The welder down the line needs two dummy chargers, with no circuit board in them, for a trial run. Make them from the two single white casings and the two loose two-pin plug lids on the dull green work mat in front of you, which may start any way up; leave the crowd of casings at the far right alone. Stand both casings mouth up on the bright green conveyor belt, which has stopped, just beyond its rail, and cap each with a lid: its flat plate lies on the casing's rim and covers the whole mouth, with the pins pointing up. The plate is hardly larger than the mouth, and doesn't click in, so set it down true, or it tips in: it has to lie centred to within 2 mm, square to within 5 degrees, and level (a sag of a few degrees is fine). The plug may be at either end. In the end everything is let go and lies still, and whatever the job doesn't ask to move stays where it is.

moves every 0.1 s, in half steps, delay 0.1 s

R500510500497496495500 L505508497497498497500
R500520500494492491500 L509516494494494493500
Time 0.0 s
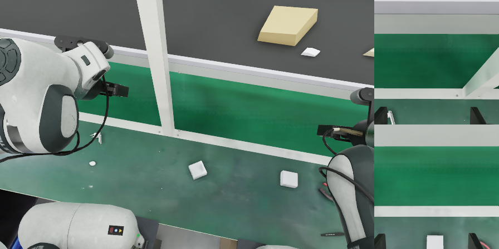C563 R600648318509588546598500480089e557595173 L445642350510586549598500480089e435596197

R498546498483478479500 L526540486486486485500
R498568498474468467500 L538558479478476476500
R498592498464456459500 L553578472469470470500
R498606500459450454500 L563590468464464465500
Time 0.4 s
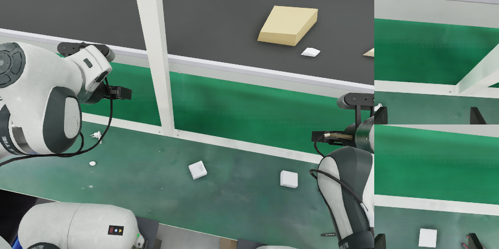C563 R599654316513591539599490490089e557593175 L448647348514588545599491486089e435595198

R498612502455444455500 L566594465460462466500
R498614502453442455500 L568596465458460466500
R498612500452438459500 L570594464456460469500
R498612500451438462500 L572594466454460469500
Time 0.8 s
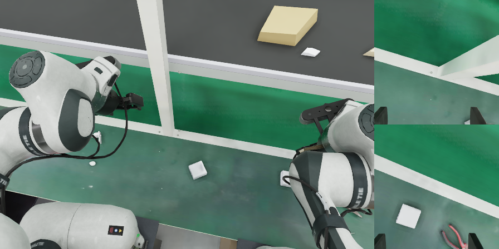C563 R598671314526594523593469521089e559585184 L456662343522592532596474508089e436591202

R498614498450436466500 L572590466455462473500
R498614498448436468500 L569586468458464475500
R496618499446436471500 L560572475463468480500
R494620499445436473500 L553562482468472483500
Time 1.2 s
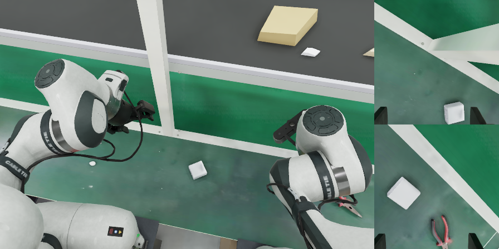C563 R598688312538592508575464556089e561576200 L465675337531594516588465532089e435584210

R492624502445436475500e523450687 L541544491477478489500
R491626504444436479500 L533530499486484493500e509474539
R490620510445442481500 L523516503493490495500e511484524
R489616517446446485500 L518504506498494498500
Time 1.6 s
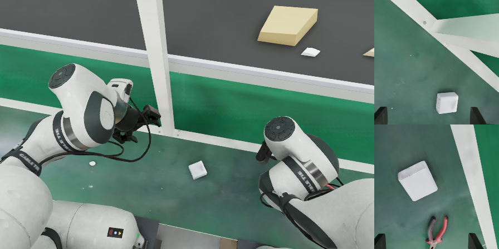C563 R597705308550586497548475584089e563569222 L469683334536593507582464544089e435579217

R488602521452454488500 L508498508
R493590522459460491500 L506496511
R496564521470472492500 L506494511
R502542520478480493500 L506494511
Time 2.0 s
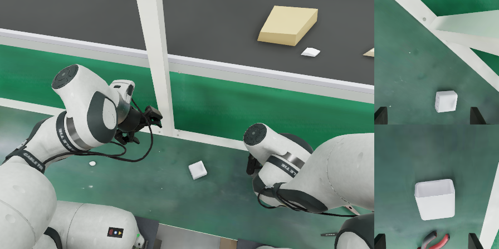C563 R595720308556582490527494596089e566568246 L470683334537593506582465546089e436579218

R504518520488488492500 L504496509
R506502519494492493500 L504496507
R506494517497494495500 L501498506
R507490515499494496500 L500498502
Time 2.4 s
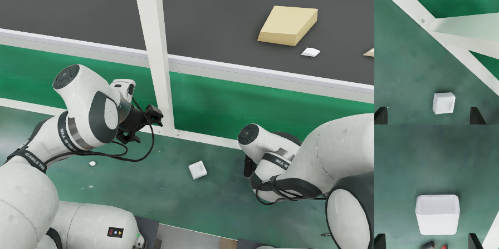C563 R595725308558581487522500598089e567570256 L471683335536593508581464546089e437579218

R507488515499496496500
R506490511
R504494507
R501496504
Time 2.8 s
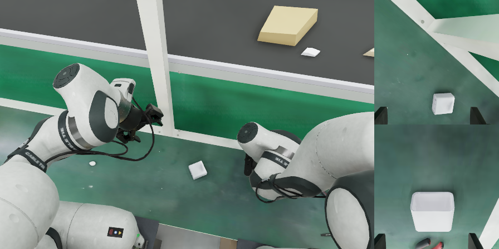C563 R595724310559580487520500598089e567571256 L471683335536593508581464547089e437579218

R500500500
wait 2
R502508498
R504516499
R508536498500500502500
R512556499501502504500
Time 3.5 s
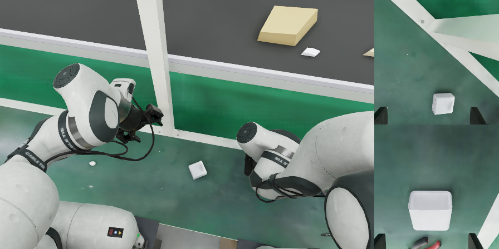C563 R596724310560579488519501598089e567571257 L471683335536593508581464547089e437579218

R520566498501504506500
R522574497502506508500
R522566497502508510500
R518558498504508509500
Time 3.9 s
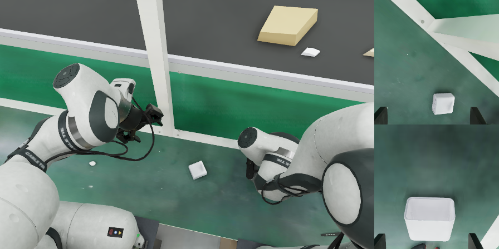C563 R599730310561578488517502599089e569573264 L471683335536593508581464547089e437579218

R510544500504508507500
R502534502506506507500
R497524503506506507500
R494518501506506507500
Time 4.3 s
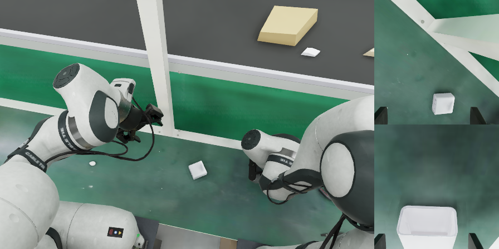C563 R602735309560579487517503598089e572576269 L471683335536593508581464547089e437579218

R494514501506506507500
R496514499506506507500
R496514499506506507500
R497512497503506505500
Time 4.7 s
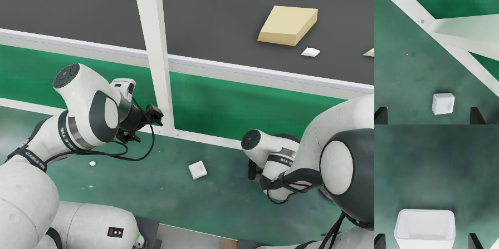C563 R601736310560579487518502598089e572576270 L471683335536593508581464547089e437579218

R497508497503504503460
R498504498500502502460
R498502500500500502460
R500500500500500500460
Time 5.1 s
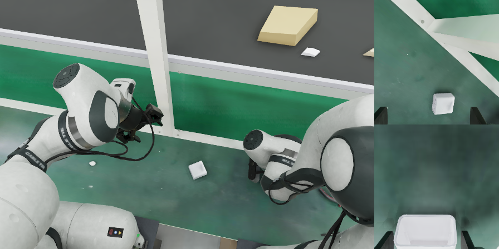C563 R601737310558581487520501598070e572576271 L471683335536593508581464547089e437579218

R500498500500500500460
R500498500500500500460
R500498500500500500460
R500498500500500500460
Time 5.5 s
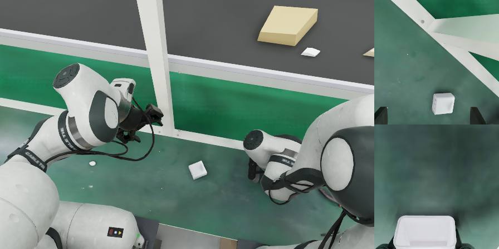C563 R601737310558581487520501598055e572576271 L471683335536593508581464547089e437579218

R500490500
R500480500
R502460508503500503490
R501438516503498505490
R503432551511498520490
R501432580518496535490
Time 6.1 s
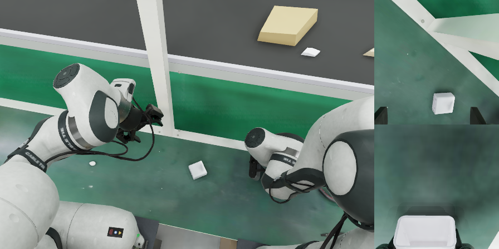C563 R601735312556582489520500598055e573575268 L471683335536593507581465547089e437579218

R500444611532496550490
R500456629540496559490
R492468621546498560490
R482476604547500557490
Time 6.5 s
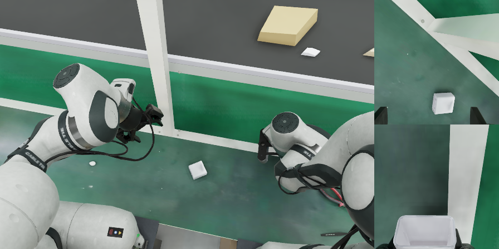C563 R600728329533594504521488597055e575572261 L471683335536593507581465547089e437579218

R473484573539500549490
R465494547531502540490
R466500522521500530490
R467502509513498522490
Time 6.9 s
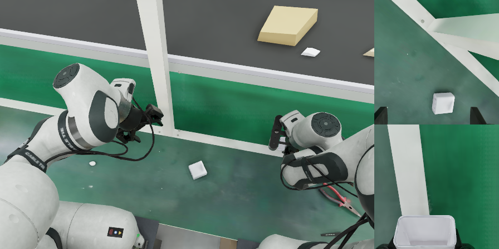C563 R598725342509596525529473592055e580573261 L471683335536593508581464547089e437579218

R474500502510498518490
R480500500510498516490
R478500501508496519490
R474502502507496521490
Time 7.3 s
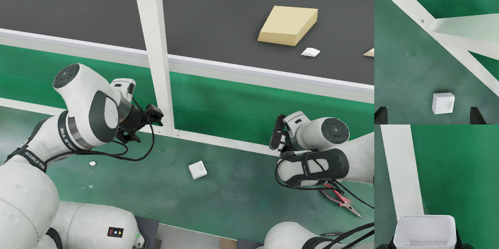C563 R595724343500595531533471590055e587574259 L471683335536593508581464547089e437579218

R469502507508494529490
R468502511508492535490
R465504520506488544490
R463504529503484551490
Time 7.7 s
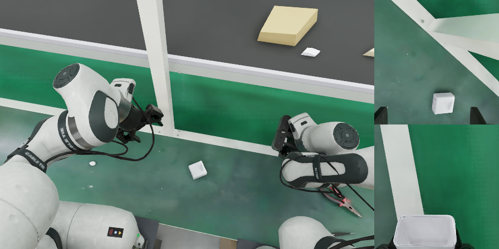C563 R592724343489593534537472589055e600577254 L471683335536593508581464547089e437579218

R465502547501478559490
R466500559500474566490
R468498568499472570490
R467496573499470572490
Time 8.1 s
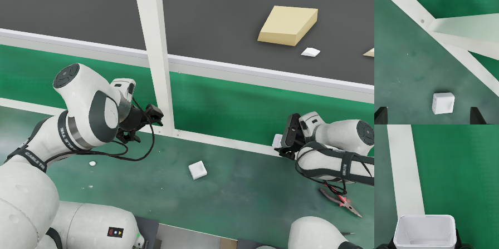C563 R591726345466589529536483592055e623591243 L471683335536593508581464547089e437579218

R465496573499470572490
R462492570501470569490
R465492563501474561490
R467492554501476553490
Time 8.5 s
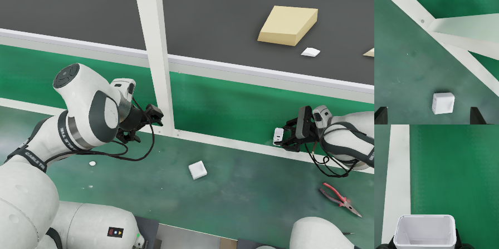C563 R591728353439576523529495595055e641616238 L471683335536593508581464547089e437579218

R468492542500480539490
R472492529500482529490
R473492518502486520490
R475490508501486512490
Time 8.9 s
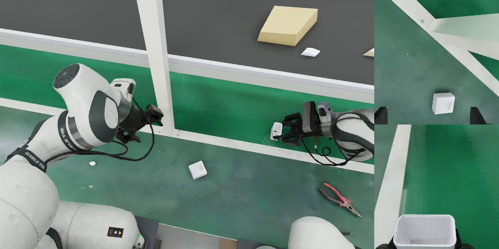C563 R590728359426564519525500597055e646630240 L471683335536593508581464547089e437579218

R478488501502488510490
R479488496502488508490
R478488495501488506490
R483490498501490504490
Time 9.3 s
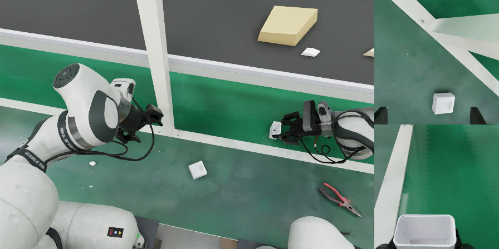C563 R589728360423562518523500597055e647633241 L471683335536593508581464547089e437579218

R488492501500494502490
R496494499
R502496498
R503498495
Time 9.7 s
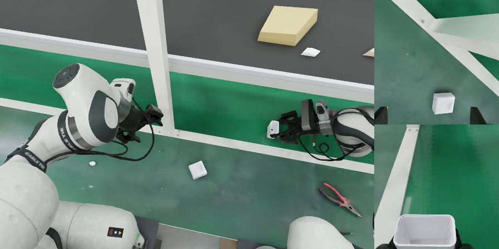C563 R587727360422560516520500598055e647633243 L471683335536593508581464547089e437579218

R505498495
R503498495
R503498495
R503498495
R501498496
R499498496
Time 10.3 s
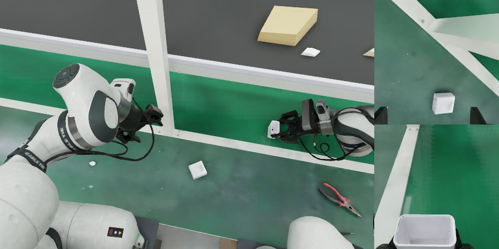C563 R587727360422560516520500598055e647632243 L471683335536593508581464547089e437579218

R497500497
R497500497
R497500497
hold
hold
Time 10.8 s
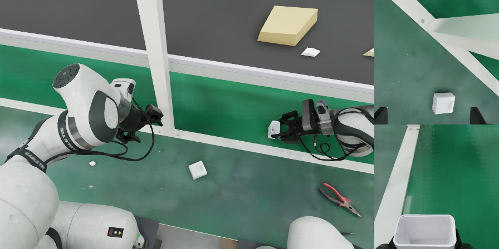C563 R587727360422561515520500598055e646632243 L471683335536593508581465547089e437579218

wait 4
R500506502
R500512502
R500526502
R500540502
R498546502
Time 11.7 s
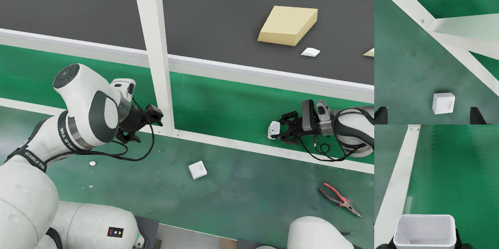C563 R587727359422560515520501598055e647632242 L471683335536593508581465547089e437579218

R499548506
R499540513
R498534519
R498528521
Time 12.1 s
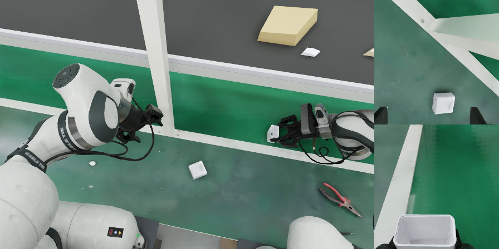C563 R587731357422561514519502598055e647633243 L471683335536593508581465547089e437579218

R499524523
R501522522
R501522522
R500520518
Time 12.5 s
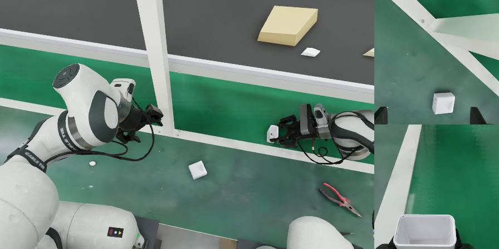C563 R587732358422561514519502598055e647633244 L471683335536593508581465547089e437579218

R499514513
R500508508
hold
hold
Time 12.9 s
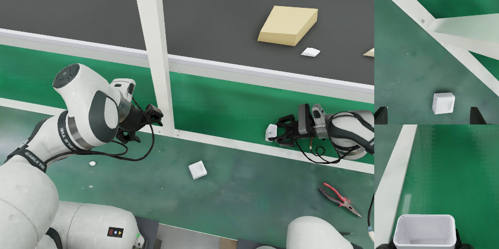C563 R587734360422560516520500598055e647636245 L471683335536593508581465547089e437579218

hold
hold
R502500500500500498534
R502500500500500498534
R502500500500500498534
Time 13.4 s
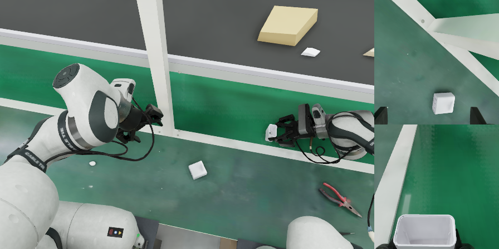C563 R587735360422560516520500598059e647636245 L471683335536593508581465547089e437579218

R500498498500500500525
R505490497498500500516 L489508505498494498483
R509482496498500500506 L475514509495488497483
R525464491 L439534522486470491485
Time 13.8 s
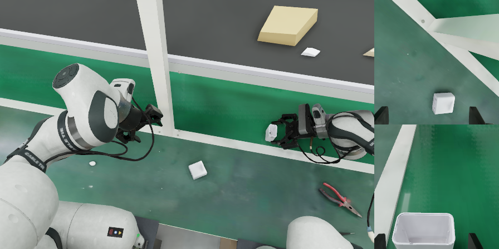C563 R587735360422561516520500598089e647636245 L470683335537593508580464547082e437578219

R537446484498502500500 L409552532479456486495
R547440455497506495500 L378572543469442482500
R553442425496508491500 L362586553465436479500e510434676
R550464383491514475500 L356592560464434475500
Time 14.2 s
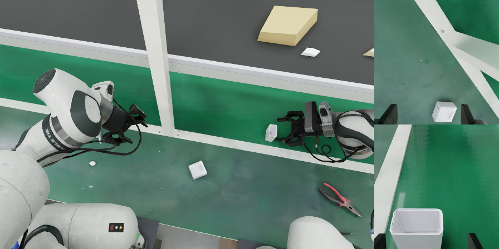C563 R593730361423561520523496597088e647634241 L457689337542591507566464566072e438575226

R541484350486520462500 L351592568463432473500
R533502343478522445500 L348596572463434471500
R524512341471522433500 L344600571463436469500
R522514358463520424500 L343604569462440467500
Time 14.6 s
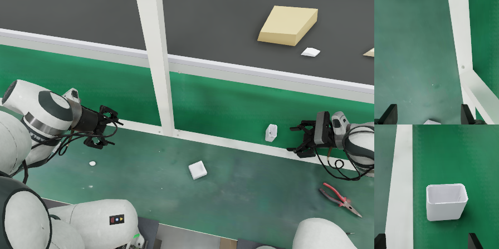C563 R601727347435571527532494595088e643621228 L436700342552585509533470589072e436569250

R525516372458518419500 L345604567462442465500
R532514384453518416500 L349604566462446467500
R544510392452520414500 L355602565464448467500
R560502399452524410500 L376592560469456472500
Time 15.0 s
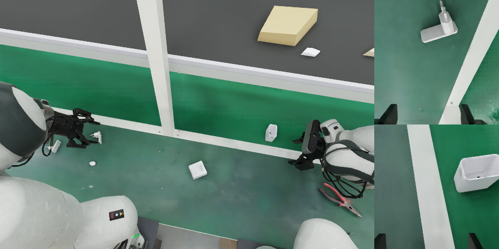C563 R602729334462590520538496592088e628596231 L413711348561578513500483599072e426571278

R575492402453528408500 L393582554472462473500
R594472404459536407500 L426562547477474480500
R607454407465542407500 L452544541484482485500
R617430409476550419500 L477528534490488490500
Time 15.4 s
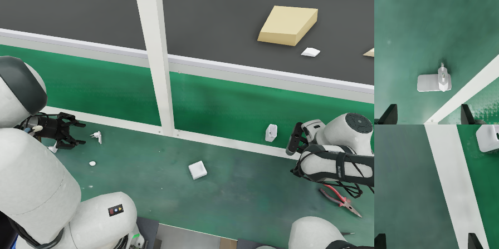C563 R607729324498600501548500588088e600576247 L397722352567573515482496598072e416581297

R621414406485556432500 L492514528494492493500
R621400408496562452500 L499506523495492495500
R614390413503562467500 L502504520497494495500
R600386423510556481500 L502504518497494495500
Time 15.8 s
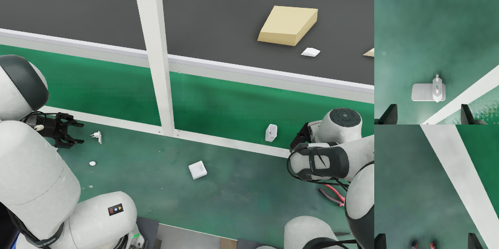C563 R621720316523597493567490573088e570570251 L395724354568572515480499598072e414584301

R583392431515552495500 L504504518497494495500
R564408437515546505500 L501506514
R547424443515542511500 L500506510
R527446453511532512500 L501506506
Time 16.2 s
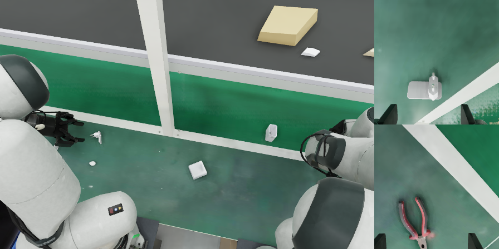C563 R635704309525597495582481554088e554569245 L395724356569571516477500597072e414584302

R511462467506522511500 L501504504
R497478478504514509500
R490488484502510508500
R487492487499506506500 L502498502
